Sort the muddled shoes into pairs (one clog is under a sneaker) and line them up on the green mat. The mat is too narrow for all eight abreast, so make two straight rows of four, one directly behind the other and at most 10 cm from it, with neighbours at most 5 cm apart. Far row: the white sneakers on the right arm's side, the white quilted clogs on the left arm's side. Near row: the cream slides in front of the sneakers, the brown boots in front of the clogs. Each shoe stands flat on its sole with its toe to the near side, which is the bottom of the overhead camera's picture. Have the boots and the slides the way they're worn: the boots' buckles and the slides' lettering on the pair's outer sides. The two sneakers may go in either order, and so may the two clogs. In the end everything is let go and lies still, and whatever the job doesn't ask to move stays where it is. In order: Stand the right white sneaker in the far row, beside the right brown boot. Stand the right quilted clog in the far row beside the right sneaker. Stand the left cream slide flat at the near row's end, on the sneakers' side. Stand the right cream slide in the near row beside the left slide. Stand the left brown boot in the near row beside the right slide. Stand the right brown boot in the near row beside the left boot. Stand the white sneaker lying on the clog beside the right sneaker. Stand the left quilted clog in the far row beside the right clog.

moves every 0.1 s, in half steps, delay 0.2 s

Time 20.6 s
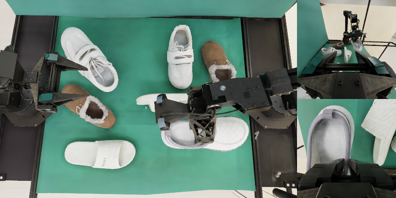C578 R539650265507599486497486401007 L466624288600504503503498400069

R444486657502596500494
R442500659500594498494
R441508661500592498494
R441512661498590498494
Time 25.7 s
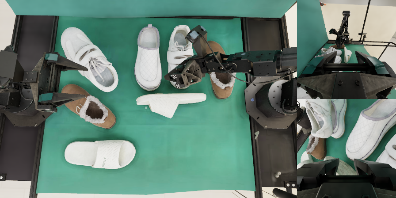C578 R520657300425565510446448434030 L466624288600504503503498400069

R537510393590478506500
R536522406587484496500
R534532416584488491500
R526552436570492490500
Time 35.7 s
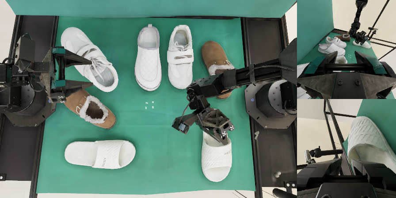C578 R566666249549543425527410466020 L467634295596526512516485403060

R536426566528472549500 L471542347484546539487
R546424586539462563507 L471554363491534543489
R535448562529474545507 L481538410500520529495
R540448569534470548500 L482546412507518531500
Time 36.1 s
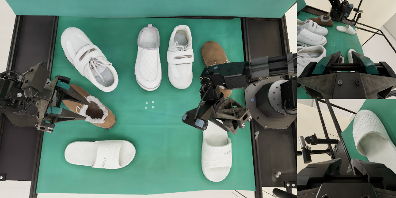C578 R570656257547560435548421462020 L463642271588543483495473404039

R553440586548466557512 L484558403510510535500
R563424605561460568511 L478576380513508540500
R559428597559466562506 L479574384519504528500
R552438584553472553500 L484570397519500518500
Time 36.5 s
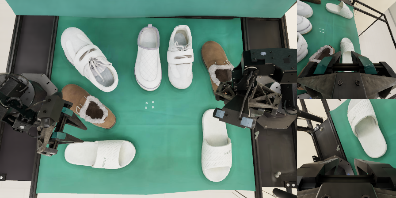C578 R579644272528590467583460461034 L458655250571566476495470405035

R539456563539482536500 L490564422516500507500
R527470545528490522500 L496560439512500499500
R514488525514496509500 L500550463507500496500
R507498511506498501500 L501542479505502495500
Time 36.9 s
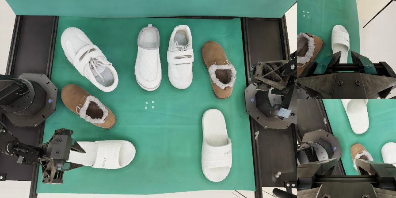C578 R588634286500600498595500470037 L454670234562577483500478402035

R501504504 L502520489503504495500
R500506502 L502504498503504497500
R500506500 L500496502
R500506500 L500496502
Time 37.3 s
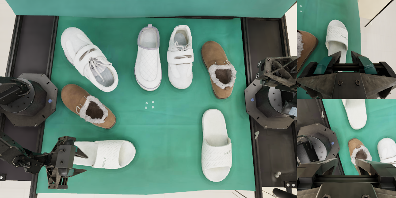C578 R589632288496600503596505472037 L454677230562577485500480402035

R500506500 L500494502
R500504498 L500494502
R500502500 L500494502
L502492500
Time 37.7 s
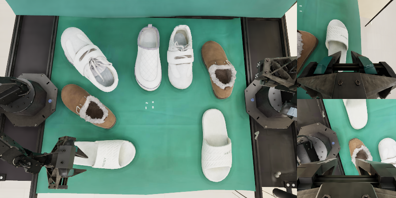C578 R589633288497600503596503472037 L454677230562577485500481402035

L500494500
L500496500
hold
hold
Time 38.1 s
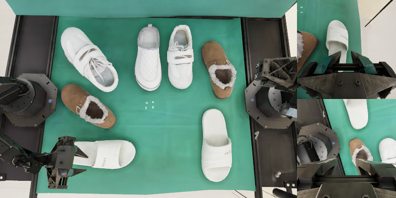C578 R589633288498600503596503472037 L454676230563576485499481402035

hold
L503502497498502498500
L507504494
L512514491
L518524490498500500500
L528530489
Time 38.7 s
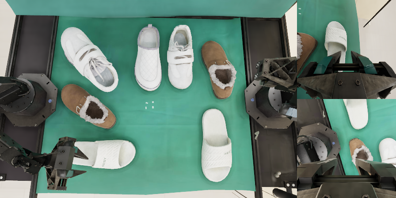C578 R589633288498600503596503472037 L455676229563575483497480402035

L534534488
L533536490
L531534491
L527528494
